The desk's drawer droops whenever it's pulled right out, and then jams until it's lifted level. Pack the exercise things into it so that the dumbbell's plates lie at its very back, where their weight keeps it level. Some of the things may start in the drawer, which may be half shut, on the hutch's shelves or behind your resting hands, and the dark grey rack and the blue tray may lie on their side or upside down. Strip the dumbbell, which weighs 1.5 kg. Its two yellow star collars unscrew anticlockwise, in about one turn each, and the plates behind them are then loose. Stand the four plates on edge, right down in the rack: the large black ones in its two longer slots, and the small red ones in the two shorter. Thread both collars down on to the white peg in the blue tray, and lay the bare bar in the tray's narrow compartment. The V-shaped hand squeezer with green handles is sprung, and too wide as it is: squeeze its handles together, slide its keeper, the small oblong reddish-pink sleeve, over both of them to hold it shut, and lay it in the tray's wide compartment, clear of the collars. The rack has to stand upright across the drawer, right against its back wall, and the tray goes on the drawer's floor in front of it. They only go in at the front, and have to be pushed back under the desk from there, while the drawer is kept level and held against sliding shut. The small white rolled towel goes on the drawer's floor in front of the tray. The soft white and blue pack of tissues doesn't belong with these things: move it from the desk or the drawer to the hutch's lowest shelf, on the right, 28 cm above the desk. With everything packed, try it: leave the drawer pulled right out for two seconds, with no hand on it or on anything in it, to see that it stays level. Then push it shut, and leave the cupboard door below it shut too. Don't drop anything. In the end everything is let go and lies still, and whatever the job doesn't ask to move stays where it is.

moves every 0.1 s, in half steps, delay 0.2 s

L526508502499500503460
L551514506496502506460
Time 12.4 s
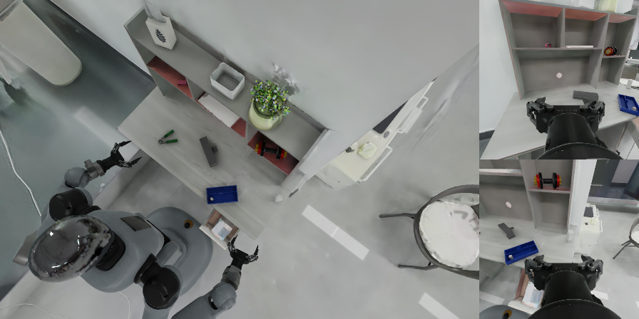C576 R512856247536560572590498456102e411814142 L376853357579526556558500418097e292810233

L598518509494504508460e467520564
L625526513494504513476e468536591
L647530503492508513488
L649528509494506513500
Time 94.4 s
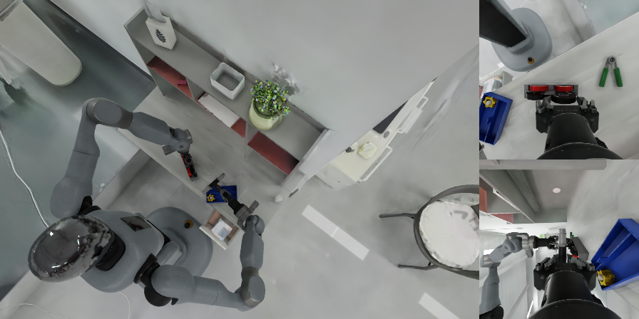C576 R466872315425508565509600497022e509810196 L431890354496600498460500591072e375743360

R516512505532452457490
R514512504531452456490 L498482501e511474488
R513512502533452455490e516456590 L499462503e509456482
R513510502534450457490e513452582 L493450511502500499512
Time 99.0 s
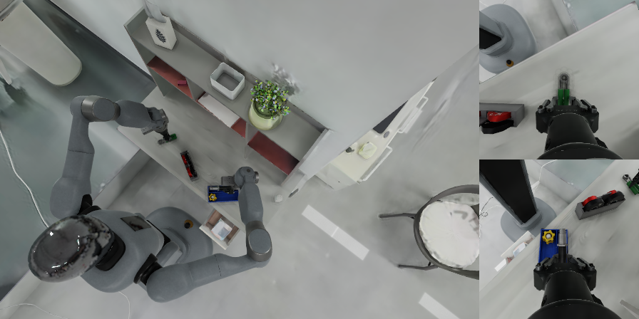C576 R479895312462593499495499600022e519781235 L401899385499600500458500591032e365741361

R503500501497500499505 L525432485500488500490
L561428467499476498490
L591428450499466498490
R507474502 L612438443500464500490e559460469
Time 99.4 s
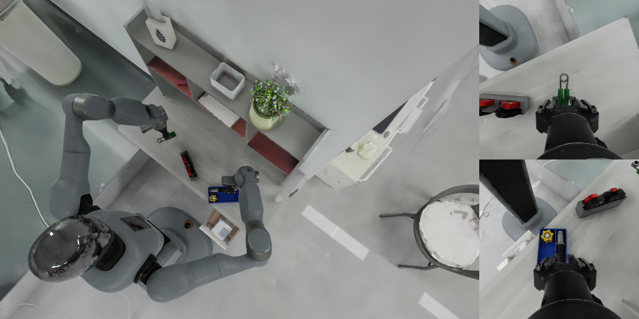C576 R479895312463593498495501600027e519780236 L406887383499600500447500585032e366734359

R514452504 L611450441500460500490e572470469
R518438498502510499540 L615470442500458500490
R515436489500522500540 L619482445500456500490
R503454459493548498540 L622502442500456500490e563540491
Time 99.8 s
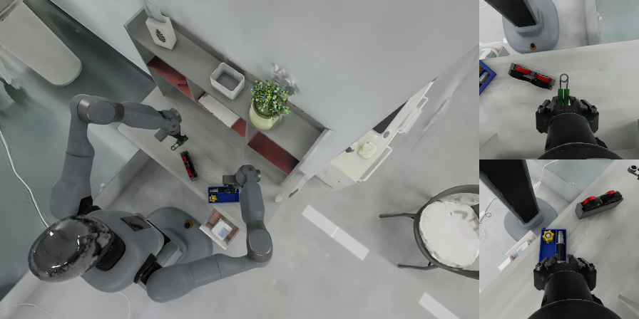C576 R482888312463593498499501600037e520778231 L429877371499600499423500564032e378729354

R491474442489572498540 L619516445502456499490e552562504
R481486424487582498534e509520372 L618536443499456498490
R478488423486584496521e500530369 L618546443499458498490
R473490420487584498508 L595554457500466500490e550600498
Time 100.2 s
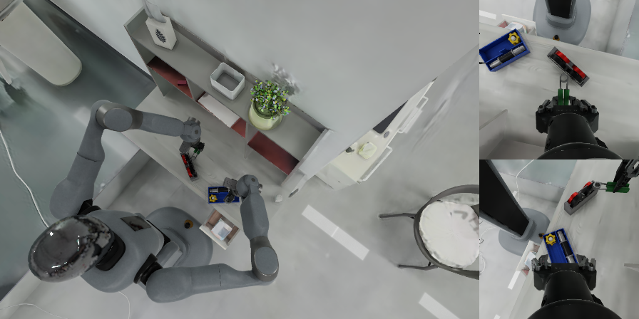C576 R484882301468595508547508588094e523772216 L453880358499600499406500535032e391739351

R476492422489584498500 L578556469502472499490e529606505
R496500406482594491500e499346492 L547558482499480498490
R503506389477608489500e493396467 L524554490499492498490
R502522375473618490500e492458444 L507546502e494558508
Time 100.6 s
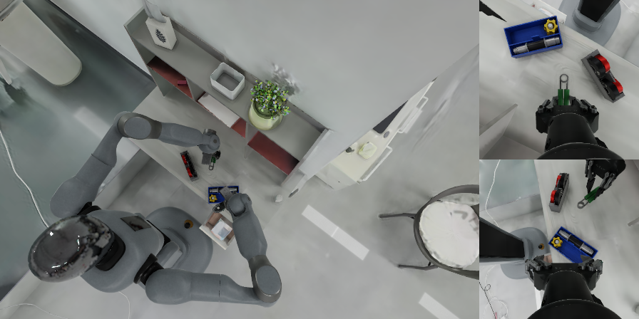C576 R478881291474595518584513552101e524765203 L468892350499600499401499515032e400755350

R494536365470622491500e493502437 L501540504e487558511
R487562361468622494500e497536453 L502526499
R480582361469620496500e498562469 L503516501
R477606381474598498500e499578496 L503506501500500500540
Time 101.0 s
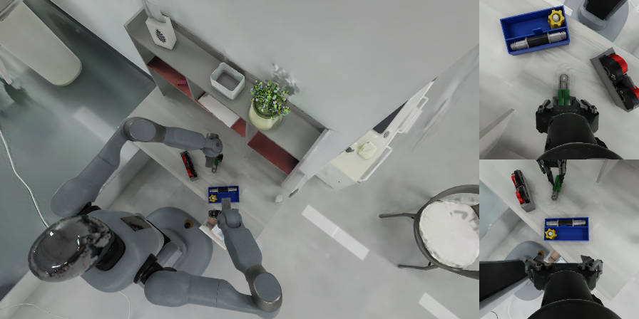C576 R480886276492598520598512485101e523761199 L469900351499600499401500514032e400765350

R474610424485564501500 L501502497498502501540e484524510
R495618472494536500500 L501500497498502501540e480526511
R503628490496516499500 L501502497497498499530
R511604501497506499500e490572533 L501500497500500500519
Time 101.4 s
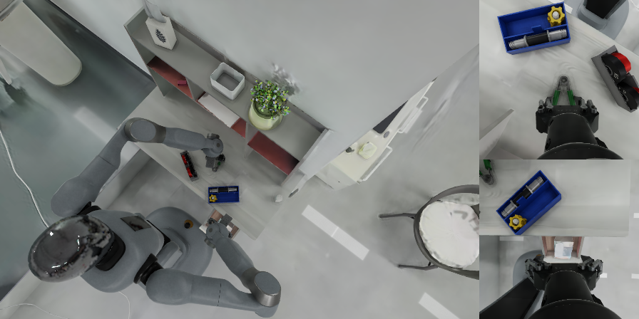C576 R476908259500600510576506435101e523774200 L469901351499600499401499514072e400768351

R509576501e488558515 L498500501500500500510
R506538504 Le487512506
R501512504 Le489512506
R500500506 L499502496
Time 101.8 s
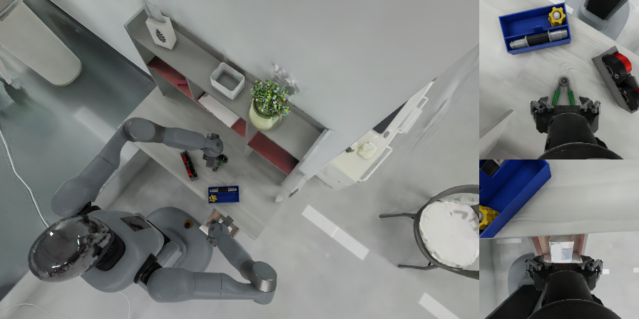C576 R477924259501600508574505433101e521785205 L469901351500600499401500514090e398770352

R499500504
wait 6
R501520502499498498500 L500476500
R501540504497496497500 L500454500
R502558506497496497500 L505440503
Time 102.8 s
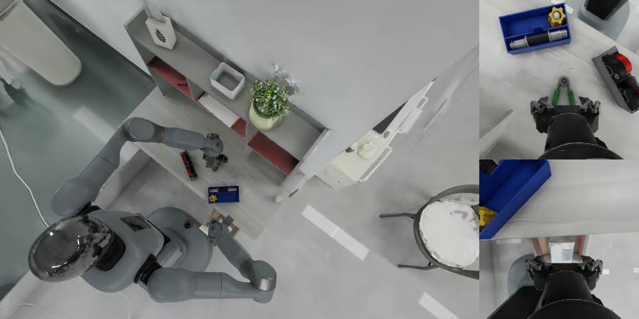C576 R477926260501600509574505433101e521787207 L468900350499600499401499514090e397770353

R503564508497496497500 L502442499e474482515
R503568503 L501466497e477502512
R504566505e481550506 L505490496
R507556502e482544498 L498504494
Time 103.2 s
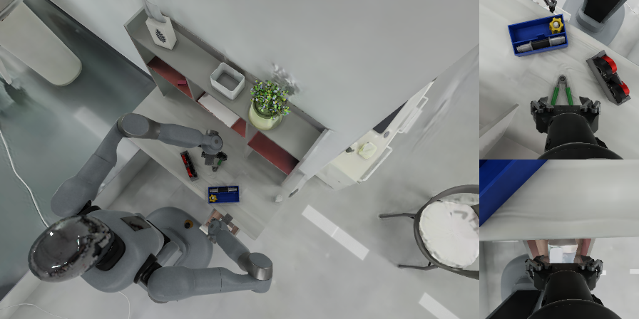C576 R477939262503600507576502435101e518796214 L469889351500600499401500514090e394766355

R504546501
R503530501
R502520499
R503510501502500499460 Le493512504
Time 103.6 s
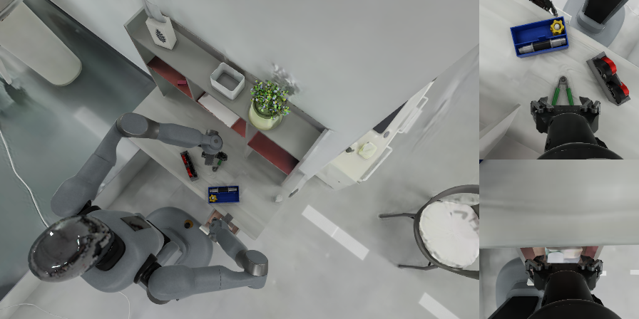C576 R478948262503600506576502435101e516801215 L469890351499600499401500514090e393767355

R503502501502500499460 Le493512504
R500500500500500500460
R499500498500500500460
R499500498500500500460
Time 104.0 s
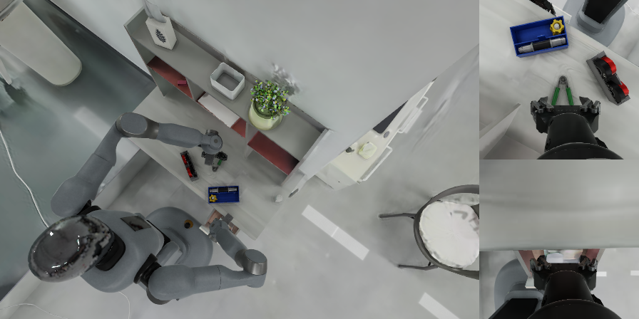C576 R478948262503600507576502435086e515802215 L469890351500600499401500514090e392768355

R499500498500500500460
hold
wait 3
R488490483 L494482513499484492470
R477478470 L487466525497468486470
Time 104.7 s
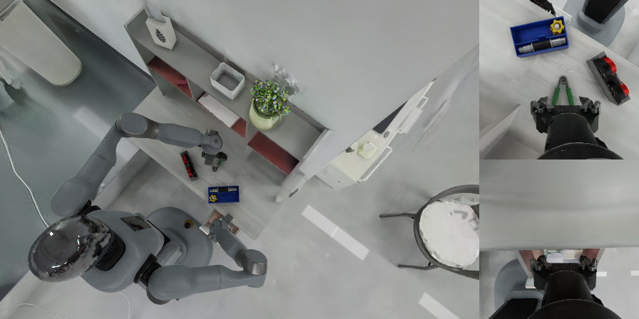C576 R478948262503600507576502435086e515802215 L469890351500600499401500514090e389768357

R471456463 L479442543496450476479
R468438462 L477428546496438470495
R471424472 L468424549494434468500
R479414482e512462441 L472424541494436468500e363512521
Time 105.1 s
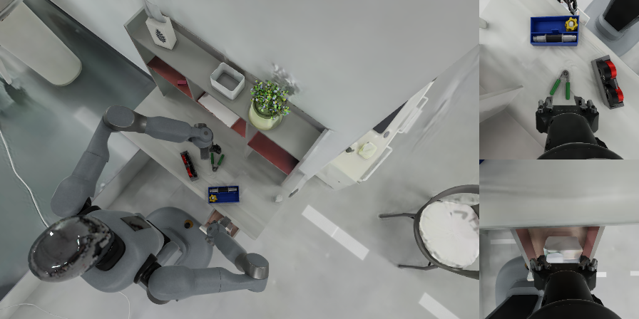C576 R474938256504600507576502435086e517797208 L464878361519598500406518471061e370766363

R487412494507492502490e510460429 L470422544494436468500e368522509
R490412501513490500490 L474424541493436467500
R491414503523480499490 L470426544495436468500
R492418509531470498490 L470426544494436468500
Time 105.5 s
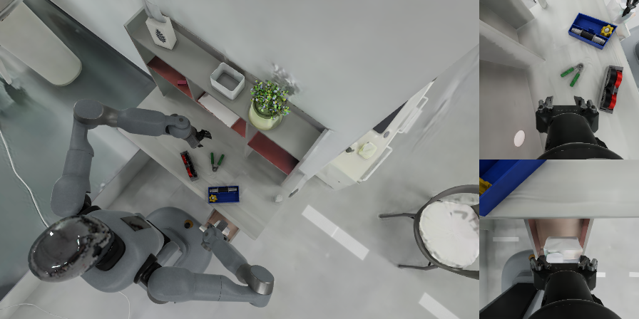C576 R472924254504599511579504438086e519789197 L458864371537593510433533434061e348763365

R495422504539464495490 L469424551497436472500
R498424511544460493490e468442376 L460422564499430471500e457400479
R501428508544456493490e456444376 L457422565498428469500e445448481
R506430513546452493490 L460424558496432470500
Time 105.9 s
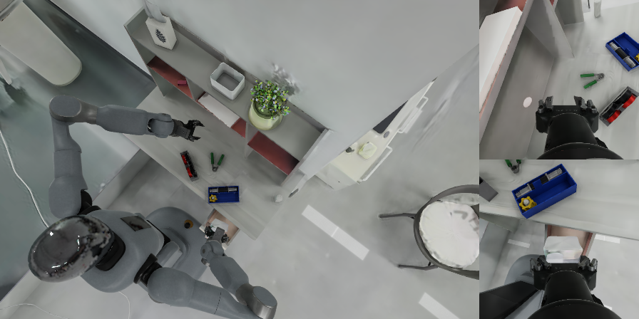C576 R471905259499589545595516471086e515776176 L452847383549582530488540409061e333751363

R514430516543448490490 L466426549496434470500
R523434519539446485490 L471424550495434468500
R528432526536444481490 L472426549495434468500e483494493
R532430531533444478490 L470426555496434470500e499484496
